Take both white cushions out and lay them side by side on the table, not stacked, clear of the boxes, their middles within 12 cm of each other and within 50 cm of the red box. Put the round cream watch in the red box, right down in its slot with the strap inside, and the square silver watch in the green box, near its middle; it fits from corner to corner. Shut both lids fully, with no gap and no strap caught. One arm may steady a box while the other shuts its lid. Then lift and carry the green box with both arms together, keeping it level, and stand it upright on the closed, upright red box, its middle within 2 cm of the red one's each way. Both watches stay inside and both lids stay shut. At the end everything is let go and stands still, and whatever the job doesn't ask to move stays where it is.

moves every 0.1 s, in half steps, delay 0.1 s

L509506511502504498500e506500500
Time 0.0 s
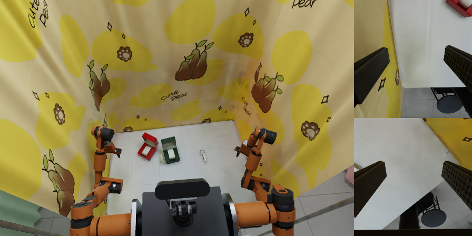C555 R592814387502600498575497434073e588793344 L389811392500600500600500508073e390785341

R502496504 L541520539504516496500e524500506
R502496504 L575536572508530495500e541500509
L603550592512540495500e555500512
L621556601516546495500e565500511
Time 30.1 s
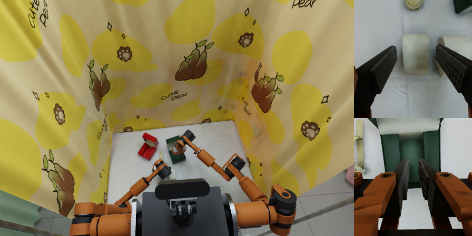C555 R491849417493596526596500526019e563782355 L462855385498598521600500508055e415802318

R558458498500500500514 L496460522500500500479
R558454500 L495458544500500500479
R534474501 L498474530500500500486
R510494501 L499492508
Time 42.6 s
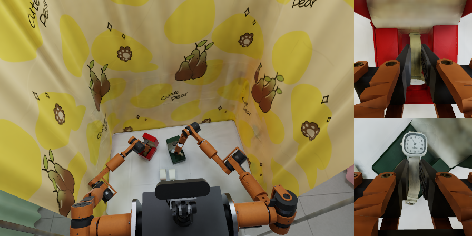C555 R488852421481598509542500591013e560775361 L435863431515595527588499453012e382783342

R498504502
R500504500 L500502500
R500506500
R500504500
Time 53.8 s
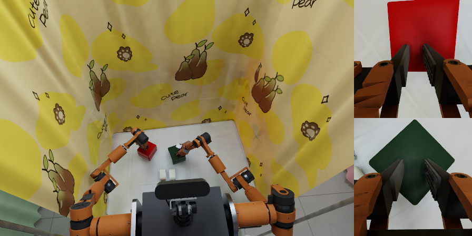C555 R490844418466590528545489588028e570793342 L430845425499599515588508453020e386775350

R498504496 L498504496
R500504498 L498504498
R500504498 L498504498
R500502496 L498504496
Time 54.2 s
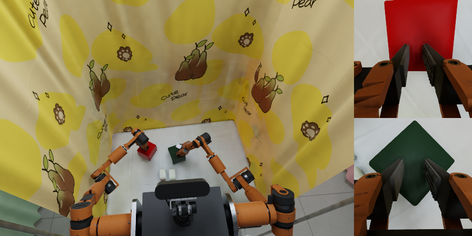C555 R490845418466590528545489588028e570794342 L430846424499599515588508452020e386776350

R500504496 L498504496
R500504496 L498504498
R500504496 L498504498
R500504496 L498504498
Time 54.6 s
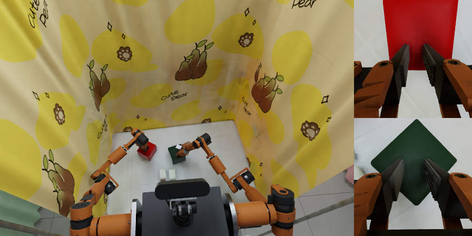C555 R489845417466590528545490589028e570794342 L430847424499599515588508452020e385776349

R500504498e506498506 L498504498
R500502498e507498509
hold
hold
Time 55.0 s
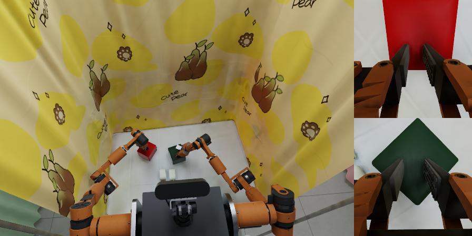C555 R489846416466590529545489588028e571794342 L430847424500599516588508452020e385777349

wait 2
R500502500 L500502500
R500504500 L500504500
R500504500 L500504500
R500504500 L500504500
R500500500 L500500500
L500500500
hold
L500500500
L500498498
hold
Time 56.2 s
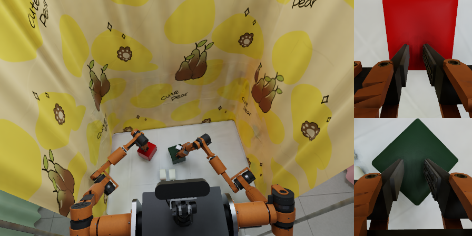C555 R489846416466590529545489588028e571794342 L430847424500599516587508452020e385777349

hold
R500504500
R500504500
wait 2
R500498500
R502496498
R502496498
hold
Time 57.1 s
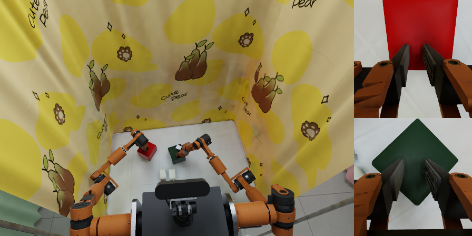C555 R489846416466589529546489588029e572794342 L430847424500599516587508452020e385777349

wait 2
R500488500 L500494500
R500476502 L500488500
R500472502 L500486502
R500474502 L500486502
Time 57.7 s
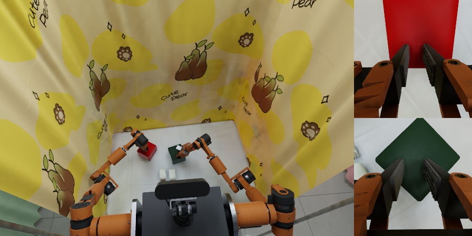C555 R490844415467590528545490589029e572794342 L429846423499599515588508452020e385777349

R500480502 L500488502
R508484507500500498511 L500490500
R515484509500500498511 L500490500
R517482511500500500508 L500490500
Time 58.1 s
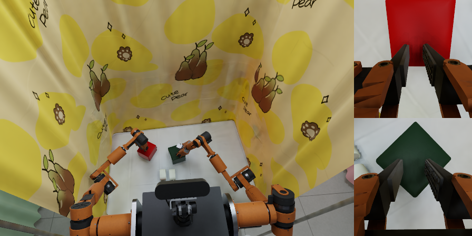C555 R491840416467590528545489589037e572793344 L429844423499599515588508452020e385776349

R515486509 L500490500
R513486509 L500492500
R511488509 L500492502
R510490507 L500492500
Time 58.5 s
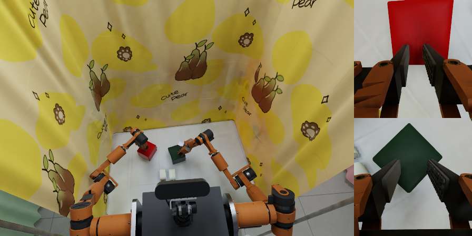C555 R494837418467590528545490588038e574791346 L429842423499599515588508452020e385775350

R525474516 L500478500500500500520
R542458525 L500464500500500500520
R531472520 L500474502500500500515
R508492507 L500492502
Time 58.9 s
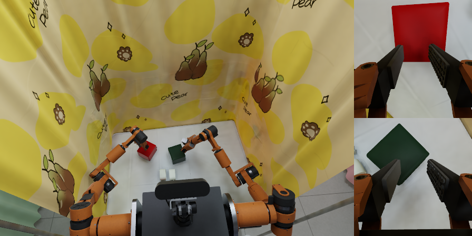C555 R501830423467590528546489588038e576790349 L430837423500599516587508452038e384774351

hold
hold
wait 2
R498502502504494500500e508500503
R493504510512478497500e527498510
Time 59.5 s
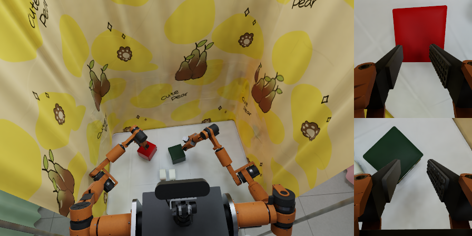C555 R500830423466590528544488589038e579789351 L430837423500599516587508452038e384774351

R489512517523460494500e547492520
R491524515529446492500e566490523
R501530514531440490500e582482528
R511540509529440490500e588476529
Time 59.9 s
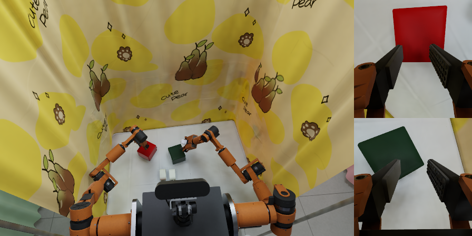C555 R497835424459586532506468595038e590787354 L430837423500599516587508452038e384774351

R524546504525446490500e586474525
R534546501519456491500e577474518
R532536500514468495500e561478511
R524522502508484499500e538486505
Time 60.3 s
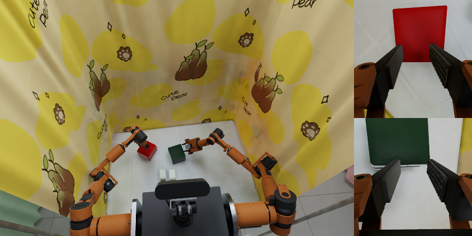C555 R503844425453583529473455585038e604783358 L430837423500599516587508452038e384774351

R510508501502494498500e514494503
hold
hold
hold
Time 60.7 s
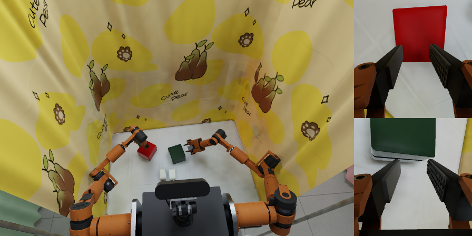C555 R504845425453583529470454584038e608782359 L430837423500599516587508452038e385774351

hold
L508502499500502500500e504502498
L526508496500512496500e510508497
L549516490499526492500e517514493
L569522485499536490500e525520490
L586522482501542488500e529524486
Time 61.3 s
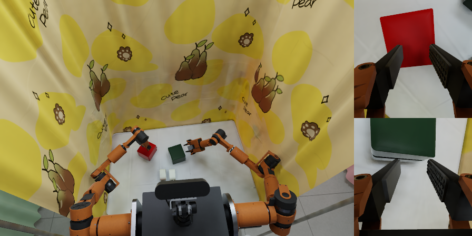C555 R504845425453583529470454584038e608782359 L438839422506599515578505437038e388776350

L596522479503544484500e531526484
L598520477505546484500e531526482
L596518475505546484500e533526482
L586512476505540484500e531522482
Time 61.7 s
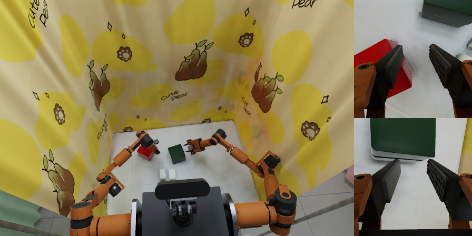C555 R504845425453584529470454584038e608782359 L459843418522597513551500414038e394781347

L576508478507534486500e527520484
L557504484507524490500e519514487
L533502490502514494500e513508493
L512502497500506496500e504504496
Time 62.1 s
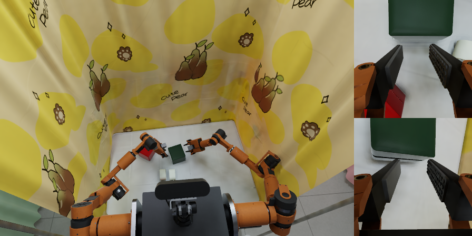C555 R504845425453584529470454584038e608782359 L471844414532594512534501406038e398784344

hold
hold
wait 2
R502510500 L500510498
R504520500 L498522498
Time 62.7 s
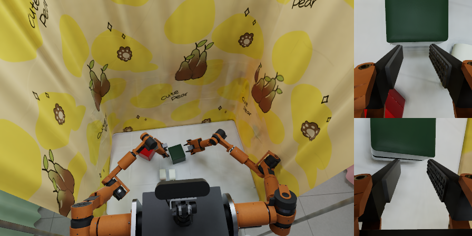C555 R504845425453583529470454583038e607783358 L472845414533594512533500406038e399785344

R504522500e486528473 L498526498
R502524502e482532469 L500526498
R498526498 L500524500
R498524498 L500524500
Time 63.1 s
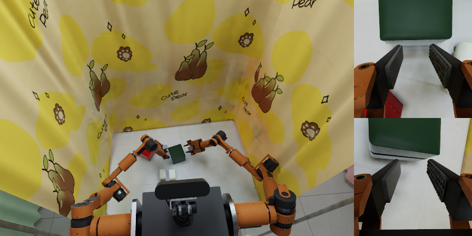C555 R505850426453583529470454583038e605786355 L472850414533594512533500406038e399786342

R500524500 L500526500
R500522500 L500524500
R498514500e491514485 L500514500
R498514498e491514485 L500512500
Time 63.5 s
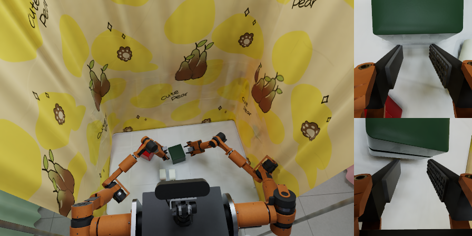C555 R504854426453583530470453583038e604787353 L471855414533594512534500406038e399787341

R500518496 L500516500
R500514500 L500516500
R498514500 L500514500
R498514500 L502514500
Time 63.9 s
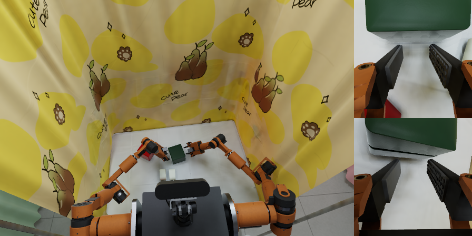C555 R504857426453583530470453583038e603789352 L471858414533594512534500406038e400787341

R500514500 L502514500
R500510500 L500510500
R498508498 L500510502
R496508498 L502510502
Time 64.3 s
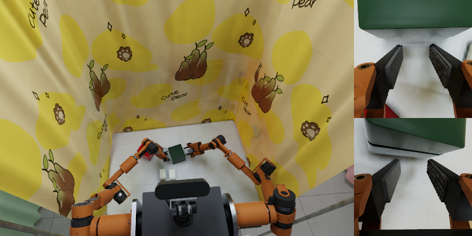C555 R504859426453583530470453583038e602790351 L471860414533594512534500406038e400788340

R496508500 L504508500
R498508500e493508489 L504508500
R498506500e493508489 L504506502
R496508498 L502506500
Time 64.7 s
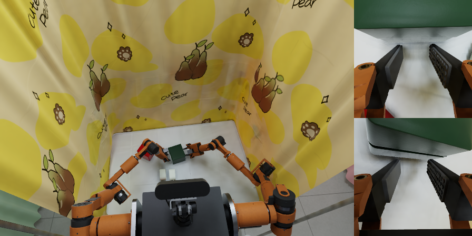C555 R504861425453583529470454583038e601791350 L472862414533594511534500406038e401788340

R498504500 L502504500
R496502498 L502502502
R496502498 L504500502
R496500498 L504500502
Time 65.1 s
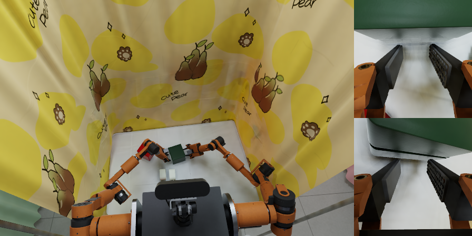C555 R503862425453583529470454583038e600791350 L473863414533594511534499406038e402788340

R496500500 L504500502
R494500500 L506502502
R494500498 L506502502
hold
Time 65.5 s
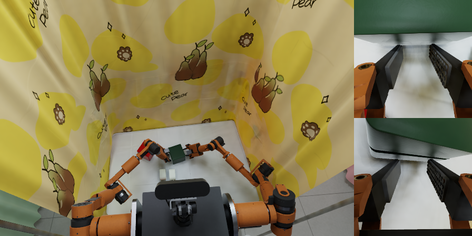C555 R503862425453583530470453583038e600791350 L474864414533594511534499406038e402788341

R498500500 L502498502e493494508
R496500500 L504498502e495492510
R494500498 L506498502
R494500498 L506500502
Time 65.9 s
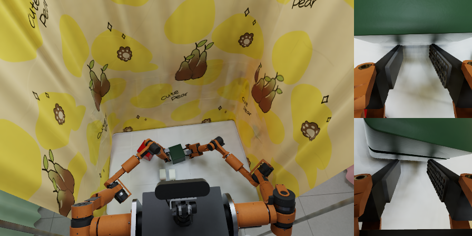C555 R502862425454584530470454583038e599791350 L474864414532594511534500406038e402787342

R496500500 L504500502
R496500498 L506498502
R496500498 L504498502
R496500500
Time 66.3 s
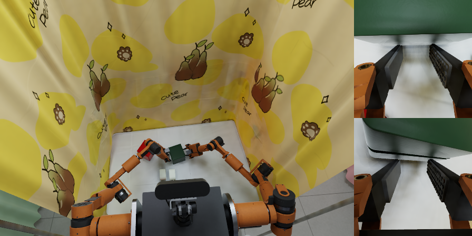C555 R502862426454584530470454583038e599791350 L474864414532594511534500406039e402787342

L504500502
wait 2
R496498498 L504498502
R496498498 L504498502
L504498500
hold
R496488498 L504484502
R496476498 L504472502
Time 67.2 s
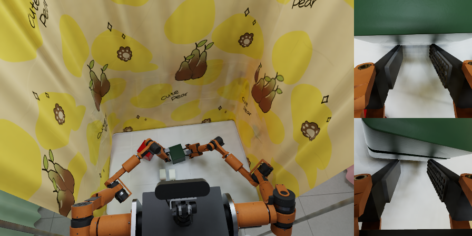C555 R502862425454584530470454583038e598791350 L473864414531594510534499406039e401786342

R474462502 L482460505
R456454505 L459452509
R443450506 L449452510
R443450506 L451450512
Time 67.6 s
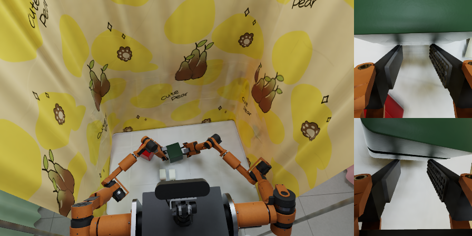C555 R495854426454584530471454584038e594788353 L466855415531594510534499406039e396785343

R443450506 L451450510
R443450506 L451450510
R443450506 L451450510
R443450506 L451450510
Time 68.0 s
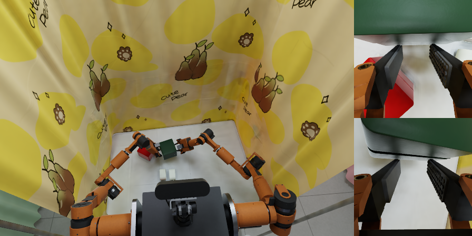C555 R484844428455584530470454584038e586784358 L456845417531594510534499406039e389782344

R466470503 L471470508
R488490499e486504495 L494490504
Re495508492 L504498500
R496500498 L504498502
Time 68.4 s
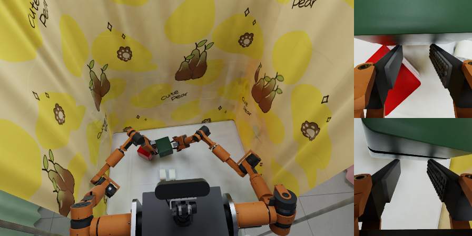C555 R481840428454584530470454584038e581782360 L452841418531594511534499406039e385780345

L504498502
L504498500
L504498500
L504498502
L504498502e525514492
L504498502e550528482
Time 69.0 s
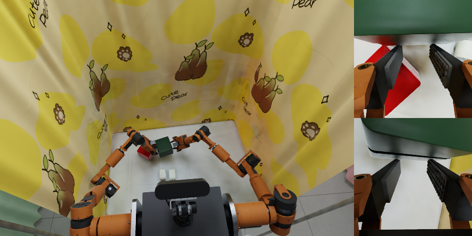C555 R481840429455584530470454584038e581782360 L452841418531594511534499406039e388782344

L506498500e562532479
L506498498e564528479
L506500498e566522481
L506498500e567516483
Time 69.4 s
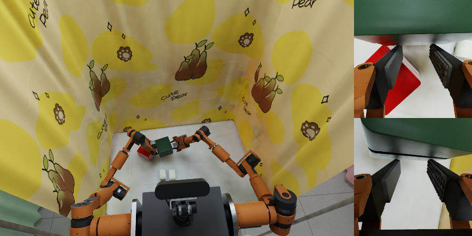C555 R480840428454584530470454584038e581782360 L451841418531594511534499406039e399787340

L504498500e567512485
L508498501
L506500496
L504502496
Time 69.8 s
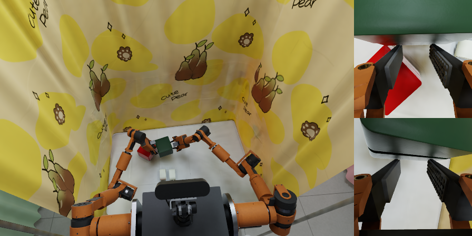C555 R480839429454584530470454584038e580782360 L452841418531594511534500406039e407789339

L502502496
L502500496
L504500496
L504502496
L502502496
R486500499 L494500500
R474500500 L484500501
R478498498 L488502499
R478498500 L486502499e482498501
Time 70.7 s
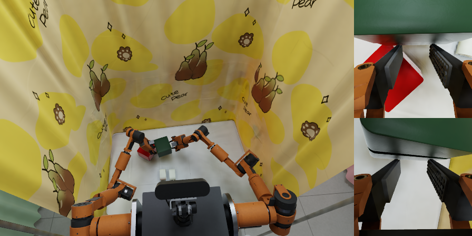C555 R478840429455584530470454584038e577782360 L449841418531594511534500406039e405789339

R472500502e469502492 L480500500e476498502
R468498502e465502489 L476500502
R468500500 L476500502
R468498500 L476500502
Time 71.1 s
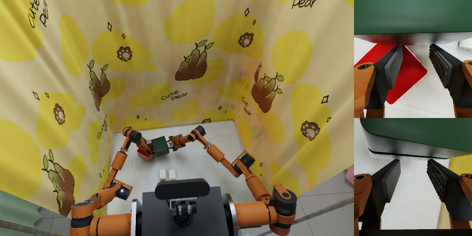C555 R472840430455584530470454584038e572781359 L443841419531594511534499406039e400788339

R468498500 L476500502
R468498502 L476500500
R468498502 L476502500
R468498502 L478502502
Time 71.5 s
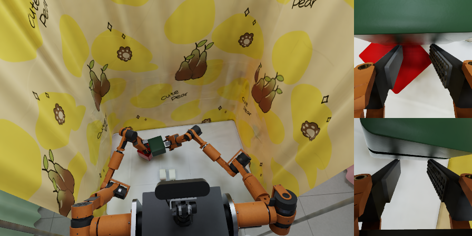C555 R466840431455584530470454584038e566779360 L438841420531594511534499406039e396788339

R468498502e467494491 L476502502
R468498502e467494491 L476500500
R468498500 L478500500
R470498500 L478502502
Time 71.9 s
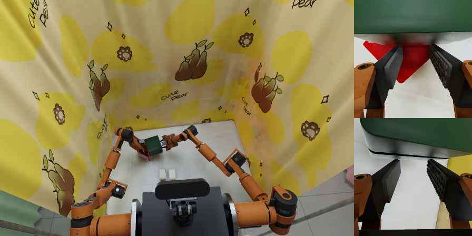C555 R461840431455584530470454584038e559776359 L432841420531594511535499406039e393787339

R468498502 L476502502
R468498502 L478502500
R468498500 L478502500
R470498500 L476502502
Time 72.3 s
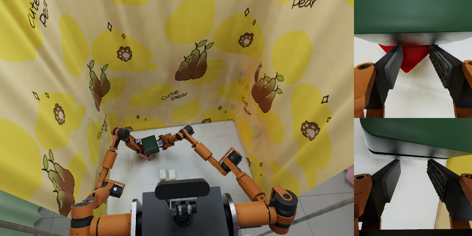C555 R455840432455584530470454584038e554773359 L426841421531594511535499406039e390786339

R468498502 L476502502
R472500500 L482504501
R478502500 L486506499
R480504500 L488508499
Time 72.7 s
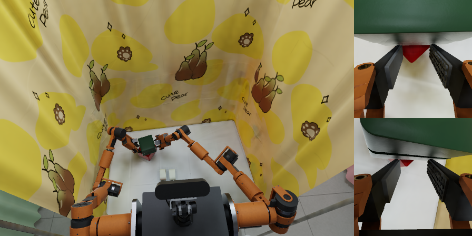C555 R450841433455584530470454584038e548770359 L421842422531594511534499406039e387785339

R480506499 L488510499
R486504499 L496508498
R494504498 L502508496
R498504498e495506490 L506508498
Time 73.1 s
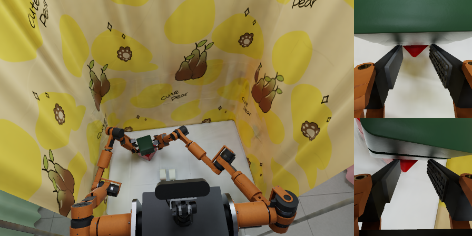C555 R448842433455584530470454584038e545768358 L419843422531594511535499406039e386785339

R498506498e493506489 L506508498
R496506496 L504508496
R496504498 L504508496
R504502500 L500506494
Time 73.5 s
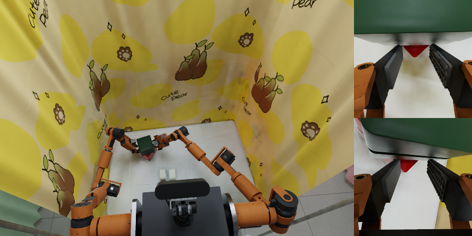C555 R448843433455584530470454583039e545769358 L419844422531594511535499406039e385785339

R510500503 L494504494
R514498503 L489502491
R518496505 L485500489
R523486510 L481488487
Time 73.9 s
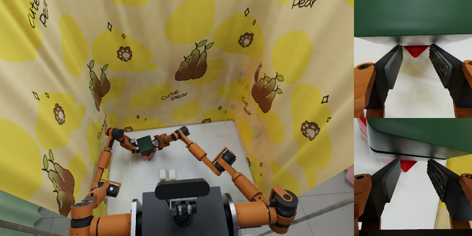C555 R449842433453583530470453583039e547770358 L418842422533594512534500406039e384785338

R527474510 L477476484
R525454510 L477458484
R525438510 L477442486
R514464507 L487468491
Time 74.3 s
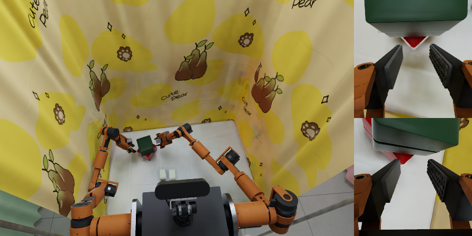C555 R453834433453584528469454583039e551771360 L413833420533594512534500406039e381784338

R506492504 L496494496
L500504496
L500506494
L500506494
